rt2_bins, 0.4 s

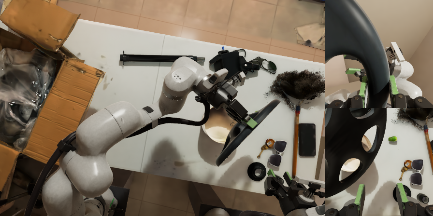R 355 -353 417, 51 1 -86, 2 -100 0, 50. L 502 -220 450, -54 -78 31, 18 26 95, 34. Camera 468 72 1194, 4 1 -100, 19 -98 0

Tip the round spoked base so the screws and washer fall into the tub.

0 128 128 128 128 128 128 115 134 136 120 117 137 128 254
